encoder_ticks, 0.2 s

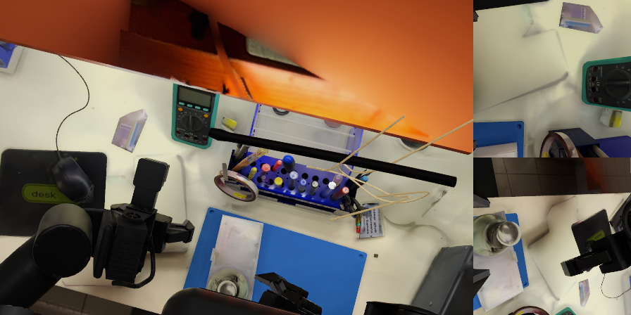R joints -30 -62 88 -146 -38 41 -10, 147 -13 169, 14 68 -72, 98 -20 0, 65. L joints 22 37 -14 -132 89 56 72, 244 192 114, 34 0 -94, 0 -100 0, 107. Camera 163 20 1192, 20 6 -98, 26 -97 0
1710,1346,3045,389,1617,2510,1936,65,2302,2464,1892,541,3065,2683,2864,107

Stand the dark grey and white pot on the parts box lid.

1708,1318,3038,370,1611,2504,1936,66,2302,2464,1892,541,3065,2683,2864,107
